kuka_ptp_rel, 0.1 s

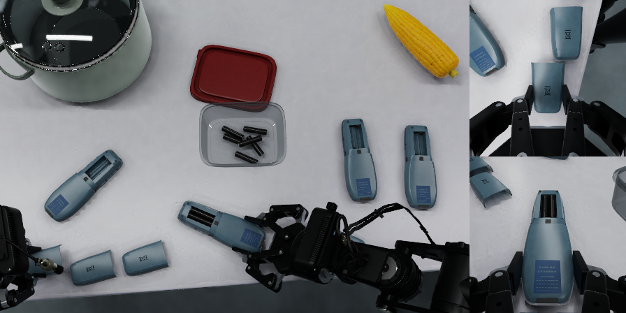R joints 38 -23 -4 84 -128 -6 -1, 283 2 20, 30 76 -57, 93 -36 0, 52. L joints -88 50 63 -97 120 1 -11, 227 340 39, 6 -20 -98, -96 -28 0, 41. Camera 147 11 877, 30 1 -95, 2 -100 -1

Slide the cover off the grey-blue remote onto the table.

R: GRIP(12.1)
L: PTP_REL {A1 1.02, A2 -0.35, A3 -0.24, A4 0.58, A5 -0.08, A6 0.30, A7 0.44}
L: GRIP(0.0)
